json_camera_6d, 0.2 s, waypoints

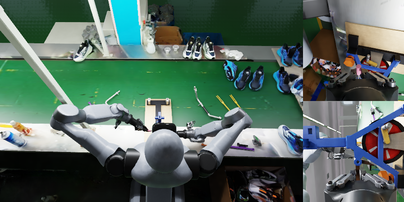R 65 244 1254, -100 0 1, 0 55 83, 10. L -28 221 1267, 71 52 48, -2 -66 75, 11. Camera 1330, -1 -54 -84
{"right": {"position": [0.065, 0.244, 1.254], "rotation": [0.006, -0.835, 0.551, 0.004, 0.551, 0.835], "gripper": 0.010}, "left": {"position": [-0.028, 0.221, 1.267], "rotation": [-0.701, 0.540, 0.465, -0.016, -0.665, 0.747], "gripper": 0.011}}

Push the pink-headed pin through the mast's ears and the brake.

{"right": {"position": [0.065, 0.244, 1.254], "rotation": [0.008, -0.834, 0.551, 0.005, 0.551, 0.834], "gripper": 0.000}, "left": {"position": [-0.024, 0.220, 1.267], "rotation": [-0.700, 0.542, 0.465, -0.019, -0.666, 0.746], "gripper": 0.000}}
